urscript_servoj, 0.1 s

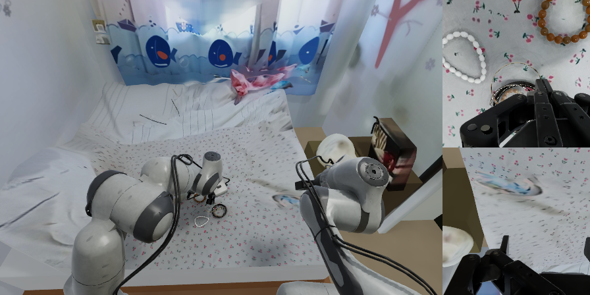R joints -4 -62 -7 -161 -2 128 -8, 354 -356 383, 47 1 -88, 1 100 2, 87. L joints -38 22 8 -123 -4 143 76, 487 20 65, -1 2 -100, 96 -27 -2, 3. Camera -115 -17 1072, 70 -1 -71, 0 -100 1
servoj([-0.0668, -1.0742, -0.1181, -2.8037, -0.0436, 2.2279, -0.1350]) # right
rq_move(2) # right
servoj([-0.6644, 0.3786, 0.1317, -2.1507, -0.0682, 2.4908, 1.3307]) # left
rq_move(246) # left

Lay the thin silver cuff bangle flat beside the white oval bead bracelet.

servoj([-0.7963, 0.3067, 0.1724, -2.2838, 0.0733, 2.5822, 1.1401]) # left
rq_move(255) # left
